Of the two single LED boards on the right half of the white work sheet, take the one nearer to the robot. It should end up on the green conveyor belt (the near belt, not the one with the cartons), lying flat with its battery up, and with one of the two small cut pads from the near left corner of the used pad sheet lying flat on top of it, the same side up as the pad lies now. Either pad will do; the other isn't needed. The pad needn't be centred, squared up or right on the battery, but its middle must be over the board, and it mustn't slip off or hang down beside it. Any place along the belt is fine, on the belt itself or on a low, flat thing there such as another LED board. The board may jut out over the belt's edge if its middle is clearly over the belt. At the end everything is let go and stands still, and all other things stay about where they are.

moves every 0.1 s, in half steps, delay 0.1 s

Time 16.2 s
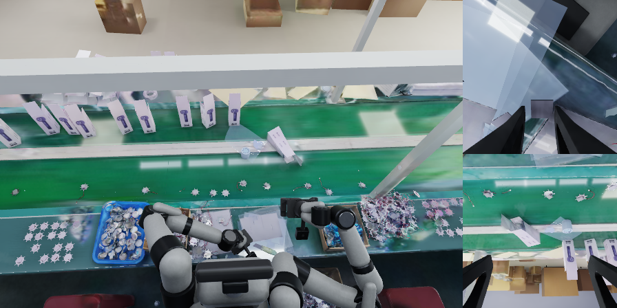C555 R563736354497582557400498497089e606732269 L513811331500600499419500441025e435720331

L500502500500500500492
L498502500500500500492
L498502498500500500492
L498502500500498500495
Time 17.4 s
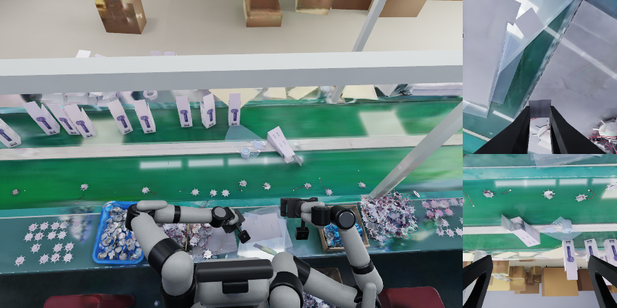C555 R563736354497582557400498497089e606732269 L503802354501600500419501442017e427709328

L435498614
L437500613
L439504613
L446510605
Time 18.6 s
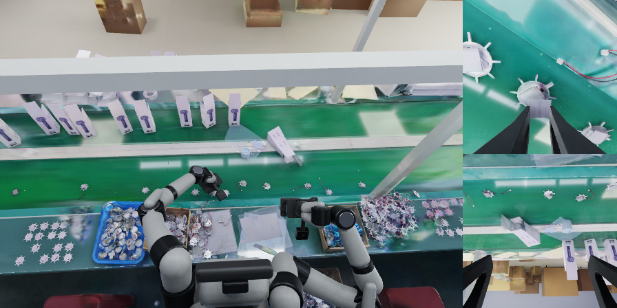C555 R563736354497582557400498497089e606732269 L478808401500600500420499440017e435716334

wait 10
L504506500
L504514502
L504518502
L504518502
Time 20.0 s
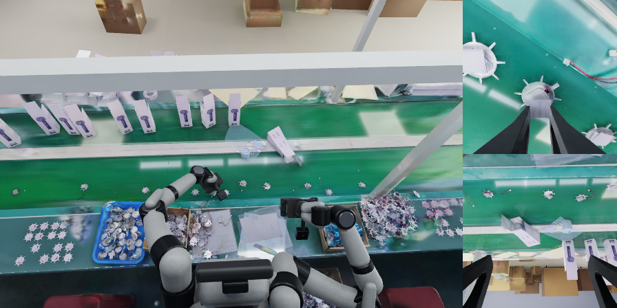C555 R563736354497582557400498497089e606732269 L479809402500600500420500441017e436717334

L504512500
L502508500
L500504500500498500519
L498502500498498502519
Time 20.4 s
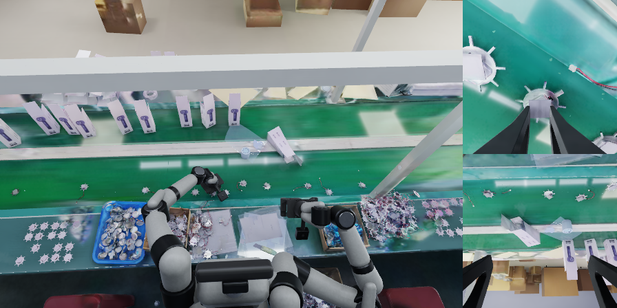C555 R563736354497582557400498497089e606732269 L480811402500600500420500441021e437719335

L500500500498500500512
hold
L496500498
L496502498
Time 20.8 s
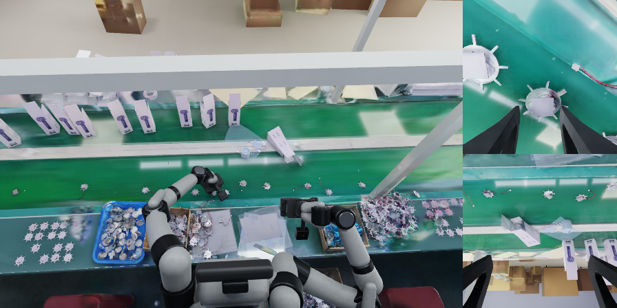C555 R563736354497582557400498497089e606732269 L480811402501600500420500441036e437719335

L496502498
L496500498
L496498498
L496476496
L496456494
L495426484500498504511
L489408477502498504511
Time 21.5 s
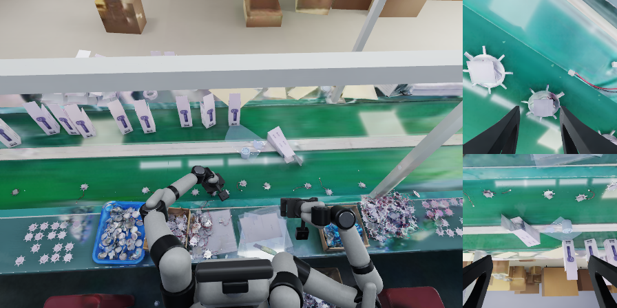C555 R563736354497582557400498497089e606732269 L482806400502600498419501441038e435716334

L487424477502500504509
L483450481
L485480485
L491496489
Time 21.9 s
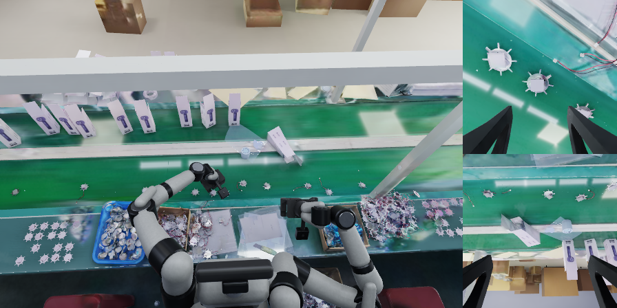C555 R563736354497582557400498497089e606732269 L482793397501600501419501441049e429707331

L490500495
L492500496
L492500496
L492500496
L492500496
L492500496
L494502496
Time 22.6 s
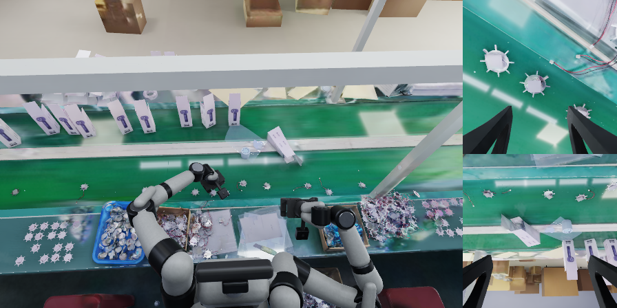C555 R563736354497582557400498497089e606732269 L481793396500600500419500441049e429707331

L496502496
hold
hold
hold
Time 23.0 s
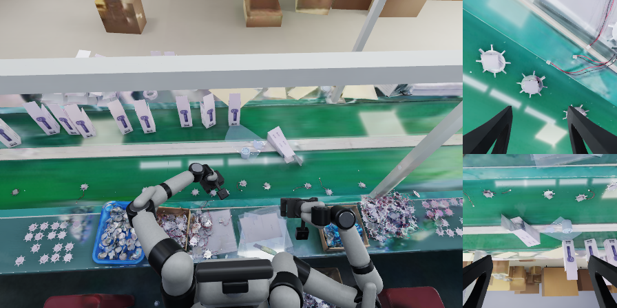C555 R563736354497582557400498497089e606732269 L481793396500600499419500441049e429707331

hold
hold
hold
hold
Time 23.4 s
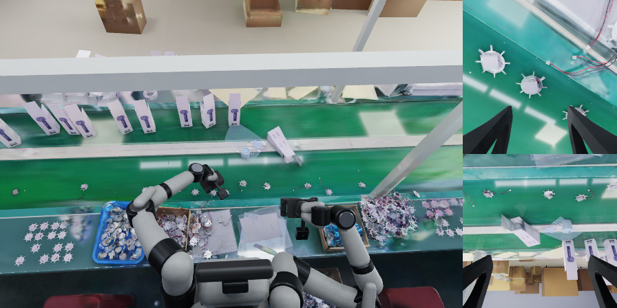C555 R563736354497582557400498497089e606732269 L481793395500600499419499441049e429707331

hold
hold
hold
hold
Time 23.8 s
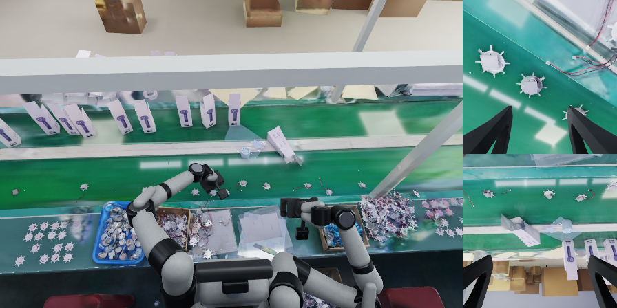C555 R563736354497582557400498497089e606732269 L481793395500600499419499441049e428707331

hold
hold
hold
hold
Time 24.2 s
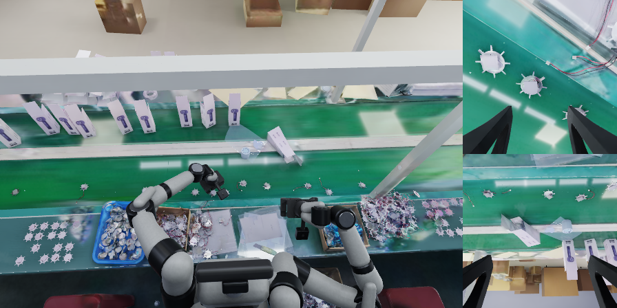C555 R563736354497582557400498497089e606732269 L481793395500600499419499441049e428707331

done
